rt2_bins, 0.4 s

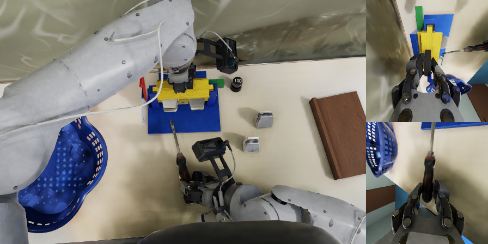R 289 14 47, 32 62 -72, 29 -78 -55, 29. L 504 30 138, 2 -8 -100, -100 -5 -1, 15. Camera 189 27 908, 28 0 -96, 0 -100 0

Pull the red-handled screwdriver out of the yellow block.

0 130 128 129 52 116 209 255 128 128 128 128 128 128 255
